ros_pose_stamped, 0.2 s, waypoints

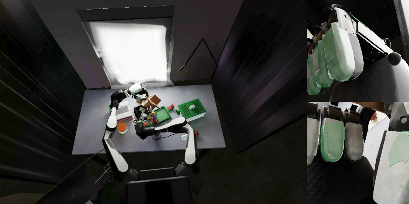R 486 10 173, 45 -80 -40, -76 -58 29, 7, tips 47 88 66, 47 55 69, 23 73 8, 36 71 -7, 49 71 -22. L 539 21 215, -53 -75 -39, 57 -66 49, 7, tips 29 -89 73, 28 -54 75, 18 -73 13, 35 -70 1, 50 -70 -13. Camera -133 8 1280, 51 -2 -86, -9 -100 -2
right_pose: {position: {x: 0.4862, y: 0.0102, z: 0.1734}, orientation: {x: 0.782, y: -0.300, z: 0.422, w: 0.347}}
right_gripper: {position: 0.0066}
right_thumb: {thumb_x: 0.0471, thumb_y: 0.0875, thumb_z: 0.0663}
right_index: {index_x: 0.0466, index_y: 0.0553, index_z: 0.0689}
right_middle: {middle_x: 0.0232, middle_y: 0.0727, middle_z: 0.0084}
right_ring: {ring_x: 0.0364, ring_y: 0.0714, ring_z: -0.0072}
right_little: {little_x: 0.0490, little_y: 0.0712, little_z: -0.0216}
left_pose: {position: {x: 0.5392, y: 0.0215, z: 0.2154}, orientation: {x: 0.819, y: 0.161, z: -0.399, w: 0.381}}
left_gripper: {position: 0.0065}
left_thumb: {thumb_x: 0.0290, thumb_y: -0.0892, thumb_z: 0.0727}
left_index: {index_x: 0.0277, index_y: -0.0540, index_z: 0.0747}
left_middle: {middle_x: 0.0177, middle_y: -0.0731, middle_z: 0.0126}
left_ring: {ring_x: 0.0347, ring_y: -0.0701, ring_z: 0.0013}
left_little: {little_x: 0.0505, little_y: -0.0704, little_z: -0.0132}

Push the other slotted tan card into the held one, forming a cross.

right_pose: {position: {x: 0.4861, y: 0.0107, z: 0.1737}, orientation: {x: 0.782, y: -0.300, z: 0.422, w: 0.347}}
right_gripper: {position: 0.0000}
right_thumb: {thumb_x: 0.0472, thumb_y: 0.0878, thumb_z: 0.0663}
right_index: {index_x: 0.0467, index_y: 0.0551, index_z: 0.0690}
right_little: {little_x: 0.0490, little_y: 0.0712, little_z: -0.0217}
left_pose: {position: {x: 0.5462, y: 0.0304, z: 0.2267}, orientation: {x: 0.821, y: 0.163, z: -0.397, w: 0.377}}
left_gripper: {position: 0.0300}
left_thumb: {thumb_x: 0.0282, thumb_y: -0.0962, thumb_z: 0.0748}
left_index: {index_x: 0.0277, index_y: -0.0480, index_z: 0.0771}
left_middle: {middle_x: 0.0177, middle_y: -0.0731, middle_z: 0.0125}
